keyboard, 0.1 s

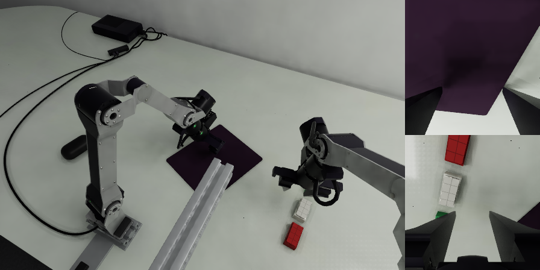R 254 637 314, -4 99 11, -97 -6 25, 52. L 18 702 529, 33 90 28, -74 6 67, 88. Camera 718, 0 78 62, 100 0 0

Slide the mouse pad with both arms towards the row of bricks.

R> a21 r1 w15 i4 q7 L> d1 f1 s2
